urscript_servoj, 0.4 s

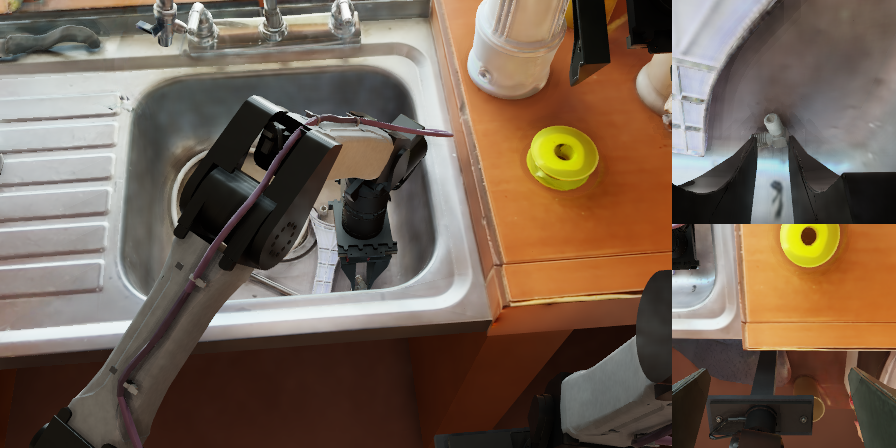R joints -12 85 110 -88 -6 -11, 271 -278 265, 46 1 -89, 0 -100 -1, 87. L joints -41 155 109 -50 1 -42, 301 -65 -185, -8 6 -99, 1 -100 -6, 19. Camera -117 4 701, 50 -4 -87, -8 -100 0
servoj([-0.2115, 1.4920, 1.9234, -1.5375, -0.1048, -0.1884]) # right
rq_move(0) # right
servoj([-0.7135, 2.7024, 1.8977, -0.8664, 0.0092, -0.7282]) # left
rq_move(199) # left

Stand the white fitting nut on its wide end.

servoj([-0.7035, 2.7018, 1.9026, -0.8840, -0.0061, -0.7083]) # left
rq_move(137) # left
